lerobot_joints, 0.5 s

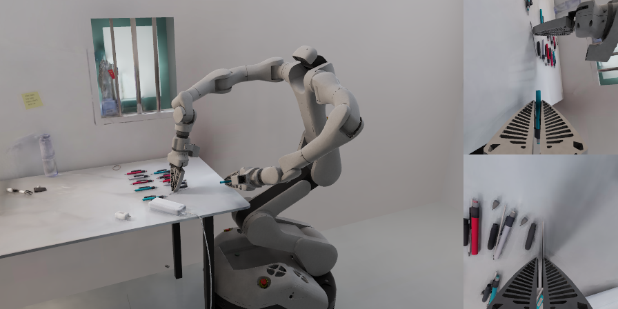R joints 15 -10 -100 -48 -49 60 38, 617 -25 19, 20 6 -98, -35 94 -2, 7. L joints -4 81 125 -119 -125 10 -22, 389 41 45, 32 -86 -39, -3 -42 91, 9. Camera 975 1682 810, -32 -88 -34, -94 35 0
{"right_j1.pos": 15.0, "right_j2.pos": -9.6, "right_j3.pos": -100.4, "right_j4.pos": -48.0, "right_j5.pos": -48.6, "right_j6.pos": 60.3, "right_j7.pos": 38.3, "right_grip.pos": 6, "left_j1.pos": -3.7, "left_j2.pos": 81.4, "left_j3.pos": 125.3, "left_j4.pos": -118.7, "left_j5.pos": -124.8, "left_j6.pos": 10.0, "left_j7.pos": -22.1, "left_grip.pos": 8}

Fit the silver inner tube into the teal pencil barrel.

{"right_j1.pos": 14.8, "right_j2.pos": -9.4, "right_j3.pos": -100.6, "right_j4.pos": -47.7, "right_j5.pos": -49.0, "right_j6.pos": 60.2, "right_j7.pos": 37.8, "right_grip.pos": 6, "left_j1.pos": -3.7, "left_j2.pos": 81.4, "left_j3.pos": 125.3, "left_j4.pos": -118.7, "left_j5.pos": -124.8, "left_j6.pos": 10.0, "left_j7.pos": -22.1, "left_grip.pos": 0}
